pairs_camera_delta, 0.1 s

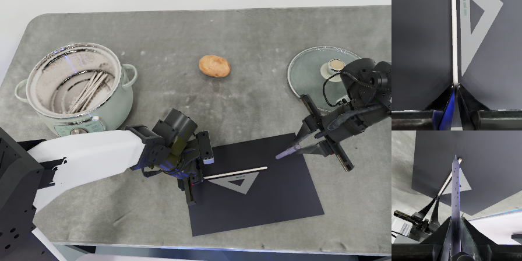R 202 39 646, -61 47 63, 47 86 -19, 9. L 12 112 747, 47 39 80, 15 85 -50, 3. Camera 720, -7 -49 -87

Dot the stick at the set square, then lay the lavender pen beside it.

R: position x=+1 y=+5 z=-5 rotation rx=+7.4 ry=+1.9 rz=-6.8 grip=-9 | L: position x=+0 y=+0 z=+0 rotation rx=-0.1 ry=-0.1 rz=+0.0 grip=-3
